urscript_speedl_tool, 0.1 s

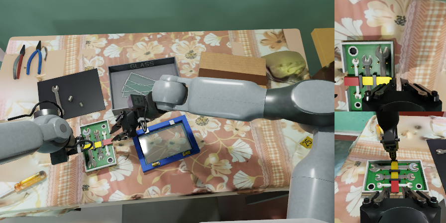R -190 842 279, -64 74 -18, -28 -1 96, 28. L -313 883 243, -3 99 10, -96 -1 -27, 11. Camera 916, 0 91 41, 100 0 0

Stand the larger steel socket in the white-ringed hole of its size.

speedl(in_tool([0.000, 0.000, 0.000, 0.00, 0.00, 0.00]), a=5) # right
rq_move(177) # right
speedl(in_tool([0.000, 0.000, 0.000, 0.00, 0.00, 0.00]), a=5) # left
rq_move(221) # left
